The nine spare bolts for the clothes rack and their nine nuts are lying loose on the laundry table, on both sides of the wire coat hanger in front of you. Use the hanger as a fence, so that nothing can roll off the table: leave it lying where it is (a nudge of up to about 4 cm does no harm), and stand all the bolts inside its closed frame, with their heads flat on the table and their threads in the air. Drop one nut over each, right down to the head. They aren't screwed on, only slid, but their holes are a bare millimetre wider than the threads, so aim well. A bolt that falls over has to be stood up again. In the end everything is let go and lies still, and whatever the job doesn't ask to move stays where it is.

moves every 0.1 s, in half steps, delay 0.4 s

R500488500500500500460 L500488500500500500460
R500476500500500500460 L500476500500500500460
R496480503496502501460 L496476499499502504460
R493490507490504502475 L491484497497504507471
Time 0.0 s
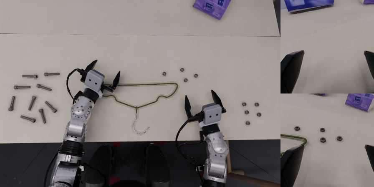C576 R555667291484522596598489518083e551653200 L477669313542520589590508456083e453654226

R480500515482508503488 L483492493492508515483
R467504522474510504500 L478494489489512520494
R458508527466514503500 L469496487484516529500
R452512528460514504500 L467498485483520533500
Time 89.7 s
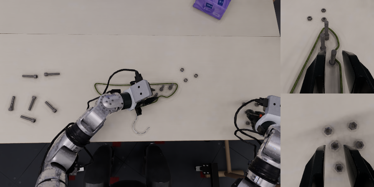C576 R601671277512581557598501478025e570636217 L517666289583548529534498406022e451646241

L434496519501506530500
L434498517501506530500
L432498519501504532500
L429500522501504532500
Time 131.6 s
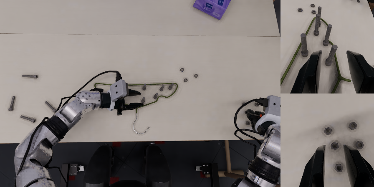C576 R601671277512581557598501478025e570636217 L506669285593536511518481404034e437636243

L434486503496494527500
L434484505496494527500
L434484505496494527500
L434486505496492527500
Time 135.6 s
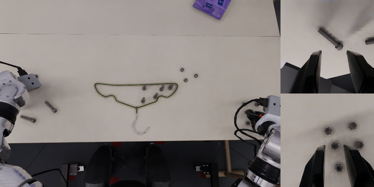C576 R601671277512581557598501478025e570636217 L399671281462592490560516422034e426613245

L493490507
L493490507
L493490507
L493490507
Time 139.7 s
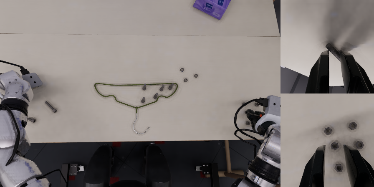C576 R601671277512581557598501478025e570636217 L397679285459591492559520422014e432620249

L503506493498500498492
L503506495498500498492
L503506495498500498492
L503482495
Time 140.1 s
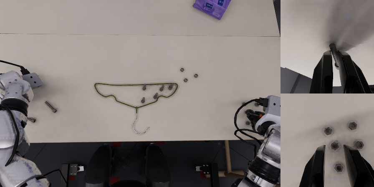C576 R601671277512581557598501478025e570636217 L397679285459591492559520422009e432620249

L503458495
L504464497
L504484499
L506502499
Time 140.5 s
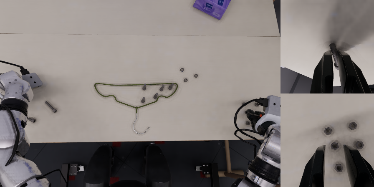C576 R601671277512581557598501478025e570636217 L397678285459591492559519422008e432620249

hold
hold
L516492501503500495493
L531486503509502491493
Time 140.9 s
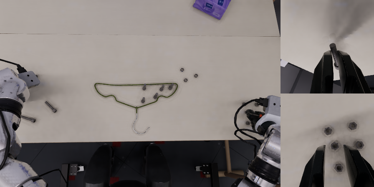C576 R601671277512581557598501478025e570636217 L397674285460591491559518422008e429616248

L556480507517504481493
L573480511522504476493
L582484509524504472493
L589486512526504472493
L587486512526504472493
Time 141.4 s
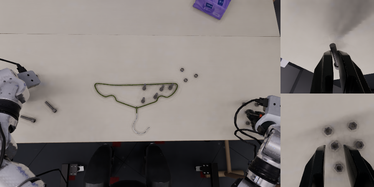C576 R601671277512581557598501478025e570636217 L399672285462592494559519422008e428615246

L587486514528504471493
L585486513528504471493
L587484514527504469493
L588480516527504469493
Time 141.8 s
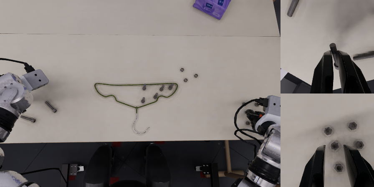C576 R601671277512581557598501478025e570636217 L411669286475597507561521423008e423611241

L586478517530504471493
L586480517530506471493
L588480516530506471493
L588480518530506471493
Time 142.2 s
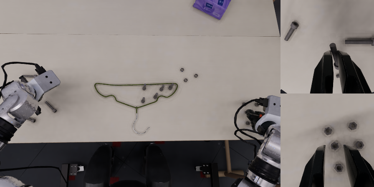C576 R601671277512581557598501478025e570636217 L424668287491597521563523426008e421612237

L586480517530506471493
L583480515530506471493
L581480513530504473493
L583480515530504473493
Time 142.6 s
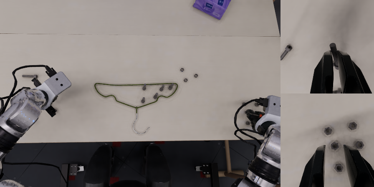C576 R601671277512581557598501478025e570636217 L438667288506593536565524428008e420617234

L581480513530506473493
L577480512528506473493
L579480512530506473493
L579478512530504473493
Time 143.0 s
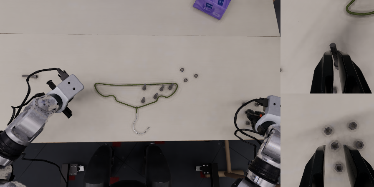C576 R601671277512581557598501478025e570636217 L451667290521585549567524430008e422625232

L579480510530504473493
L579482510528506475493
L578484508528506475493
L580490505528506473493
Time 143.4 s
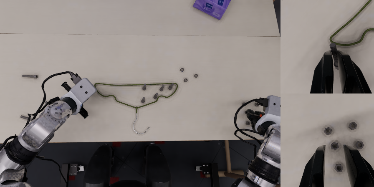C576 R601671277512581557598501478025e570636217 L465666291534572560570523432008e425633230

L578498504528506473493
L551498502519504483493
L547498501518504483493
L547498501518504483493
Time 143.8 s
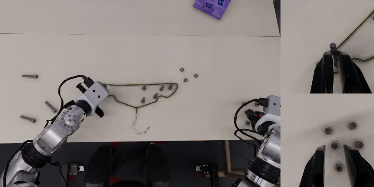C576 R601671277512581557598501478025e570636217 L478664293545556569572523434008e430640228

L553500500517504481493
L536496498512504488493
L530496495510504488493
L528496496508502489493
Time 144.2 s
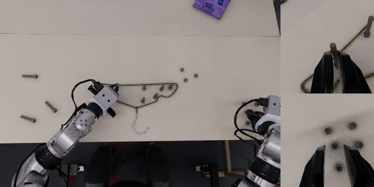C576 R601671277512581557598501478025e570636217 L487666294551543574573523436008e434645226

L530496495508502487493
L526498496508502489493
L522496497507502491493
L521496495507502491493
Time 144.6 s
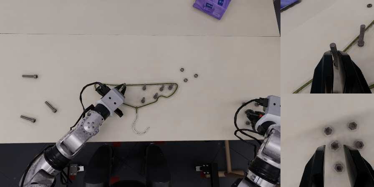C576 R601671277512581557598501478025e570636217 L492667295554535576574524437008e438648226

L521498495507504491493
L521496495507504491493
L517496493503502491493
L515492494503502491493
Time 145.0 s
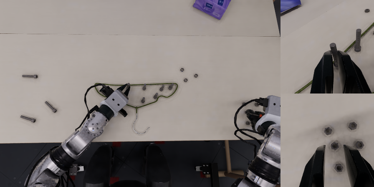C576 R601671277512581557598501478025e570636217 L495668296556530577574523437008e440649225

L511490494501502494493
L509490494
L509490492
L509488492501502494493
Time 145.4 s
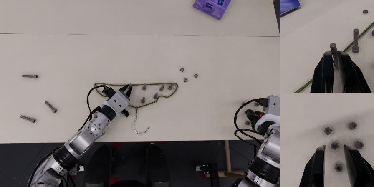C576 R601671277512581557598501478025e570636217 L497669296557527578575523437008e441650225

L511486492501502494493
L511486492501502494493
L511488492501502494493
L509488494501502494493
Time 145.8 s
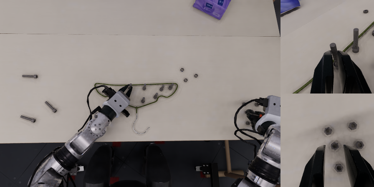C576 R601671277512581557598501478025e570636217 L496669296557528578575523438008e442650225

L509488494501502494493
L509488494501502494493
L509488492501502494493
L509488494501502494493
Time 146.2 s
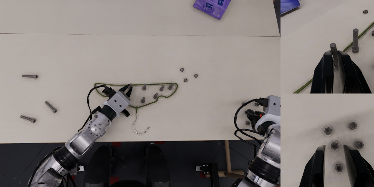C576 R601671277512581557598501478025e570636217 L497669296557527578575523437008e442650225

L509488494501502494493
L507490495
L507490495
L507490495
L507490495
L507492495
L507492495
L507492495
L507492495
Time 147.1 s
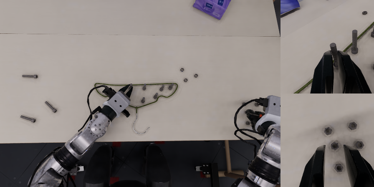C576 R601671277512581557598501478025e570636217 L497669296557527578574523437008e442650225

L507492495
L505492495
L504494497
L504502497
L505508495
L505510495
L501510496
L500504498
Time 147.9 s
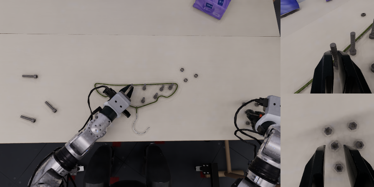C576 R601671277512581557598501478025e570636217 L498668295558526577574522437008e442650225

hold
hold
L500506500
L500508500
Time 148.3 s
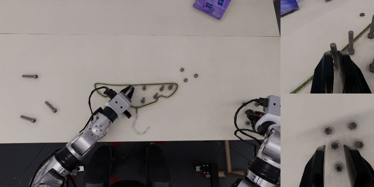C576 R601671277512581557598501478025e570636217 L498669295558525577575521437008e442650224

L500510500
L500510500
L500510500
L500512500
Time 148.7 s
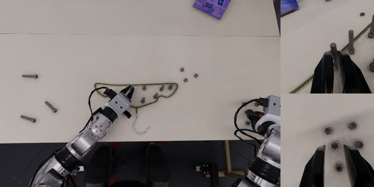C576 R601671277512581557598501478025e570636217 L498670295558525577575521437008e442650224

L502508500
L500506500
L500506498
L500506498
